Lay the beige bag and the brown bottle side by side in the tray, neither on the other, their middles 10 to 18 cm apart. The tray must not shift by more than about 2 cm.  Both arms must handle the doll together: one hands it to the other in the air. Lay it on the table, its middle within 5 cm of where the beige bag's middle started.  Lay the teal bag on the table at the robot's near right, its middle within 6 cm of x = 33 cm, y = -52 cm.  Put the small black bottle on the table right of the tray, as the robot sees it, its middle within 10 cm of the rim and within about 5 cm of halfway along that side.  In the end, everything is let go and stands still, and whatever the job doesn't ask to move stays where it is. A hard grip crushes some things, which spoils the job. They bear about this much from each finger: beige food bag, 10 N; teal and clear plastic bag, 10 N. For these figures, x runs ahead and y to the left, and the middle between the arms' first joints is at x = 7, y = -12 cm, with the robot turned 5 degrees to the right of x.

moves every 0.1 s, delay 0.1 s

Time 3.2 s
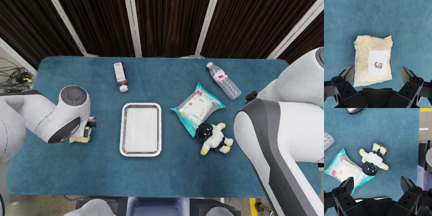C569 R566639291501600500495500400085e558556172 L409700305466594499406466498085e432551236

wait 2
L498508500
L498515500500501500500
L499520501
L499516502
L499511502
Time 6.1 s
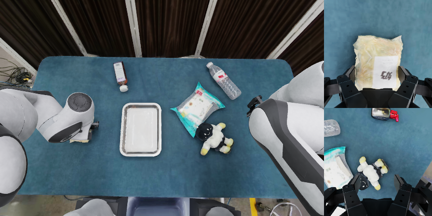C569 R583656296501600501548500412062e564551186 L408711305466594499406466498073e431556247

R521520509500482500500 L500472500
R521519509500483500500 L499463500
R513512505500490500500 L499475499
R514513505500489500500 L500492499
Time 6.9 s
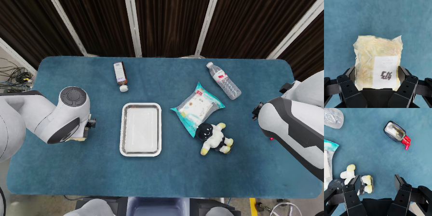C569 R599671301501600500583499445062e569549204 L408701305466594499406466498073e431551236

R521520509500482501500
R523521509500482501500
R522522508500483500500
R521520510500483500500
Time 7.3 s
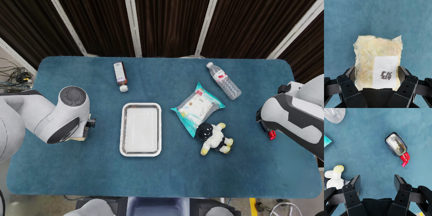C569 R608680305501600500595500470062e570550217 L408700305466594499406466498073e431551236

R520521508500482500500
R522521509500482501500
R523521509500482500500
R521520508500484500500
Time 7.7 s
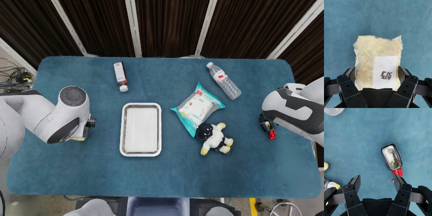C569 R617688308501600500600499497062e570552230 L408700305466594499406466498073e431551236

R517516507500487500500
R512513506500489501500
R507507504500494501500
R506506503500495500500
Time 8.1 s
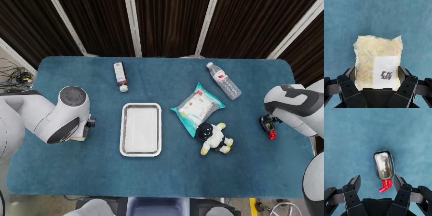C569 R623694310500600500599500515062e571556240 L408700305466594499406466498073e431551236

R506506502500494500500
R508508503500495500500
R508507503500496500500
R505506503500496500500
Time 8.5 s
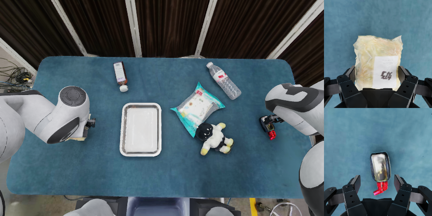C569 R626697311500600500597500523062e572558243 L408700305466594499406466498073e431551236

R504505502500495500500
R506506502500495500500
R505505503
R503503502
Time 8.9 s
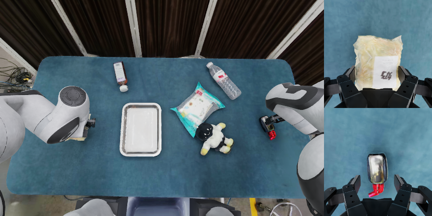C569 R628698312500600500596500529062e572559245 L408700305466594499406466498073e431551236

hold
hold
hold
R499511500500498500500 L511500498500493500500
R499522500500497500500 L521500496500486500500
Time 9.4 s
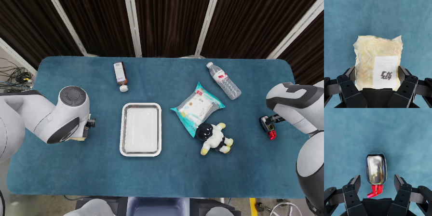C569 R628699312500600500596500529062e573560247 L409700305466594499406466496073e432551236

R500531500 L530500496500483500500
R501531501 L531500496500482500500
R500521502 L528501495500482500500
R500515502 L529501495499482500500
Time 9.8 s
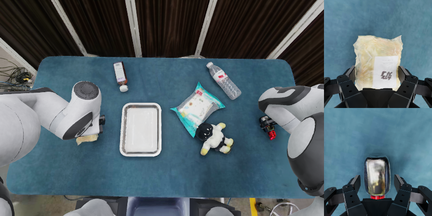C569 R628711312500600500595500531062e575564253 L420700303468594490410466472073e435551236

R500506501500500500460 L530502496499482500500
R501503501500500500460 L530502497499482500500
R501500500500500500460 L529502497500482500500
R501500500500500500460 L529501496500482500500
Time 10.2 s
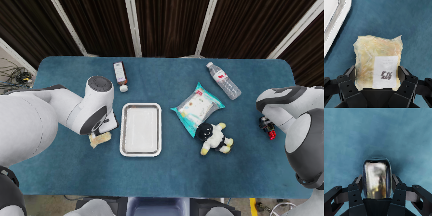C569 R628713312500600500595500531047e575566256 L432700301472594482421466449073e438552238

R500501500500500500460 L529501495500482500500
R500501500500500500460 L530502495499482500500
R500495500500500500460 L529502496499482500500
R500489500 L529502497500482501500
